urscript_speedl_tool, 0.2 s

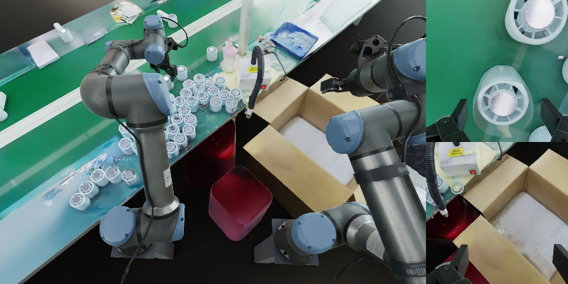R 381 591 497, 0 87 49, 100 2 -4, 87. L -240 947 885, 0 100 -1, 89 0 -45, 77. Camera 1019, 0 88 48, 100 0 0

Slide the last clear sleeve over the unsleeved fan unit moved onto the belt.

speedl(in_tool([0.000, 0.000, 0.000, 0.00, 0.00, 0.00]), a=5) # right
rq_move(1) # right
speedl(in_tool([0.001, 0.000, -0.045, 0.00, 0.00, 0.00]), a=5) # left
rq_move(29) # left
